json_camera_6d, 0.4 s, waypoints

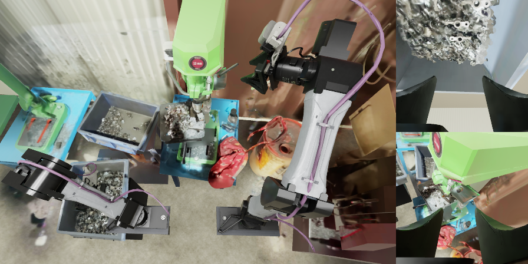R 137 -166 555, -78 -34 52, 47 -87 13, 52. L -455 332 903, 3 48 87, 100 -6 0, 76. Camera 831, 0 -48 -88
{"right": {"position": [0.137, -0.166, 0.555], "rotation": [-0.409, -0.352, -0.842, 0.472, -0.871, 0.134], "gripper": 0.052}, "left": {"position": [-0.455, 0.332, 0.903], "rotation": [-0.055, -0.873, 0.485, 0.998, -0.062, 0.001], "gripper": 0.076}}

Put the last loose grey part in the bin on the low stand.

{"right": {"position": [0.137, -0.166, 0.555], "rotation": [-0.407, -0.356, -0.841, 0.475, -0.869, 0.138], "gripper": 0.052}, "left": {"position": [-0.455, 0.304, 0.869], "rotation": [-0.068, -0.874, 0.480, 0.998, -0.068, 0.018], "gripper": 0.076}}
